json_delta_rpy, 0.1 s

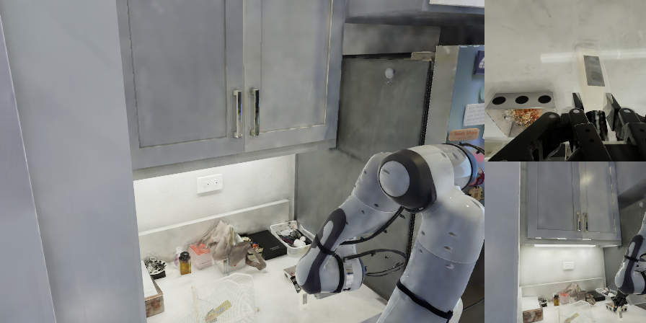R 433 -88 75, 49 -10 -86, 20 98 0, 27. Camera -325 714 851, 77 -56 -30, -59 -81 0

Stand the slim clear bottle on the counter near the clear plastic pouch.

{"arm": {"position": {"x": -1.8, "y": 0.0, "z": -0.1}, "rotation": {"roll": 0.0, "pitch": -1.3, "yaw": 0.1}, "grip": 0.00}}
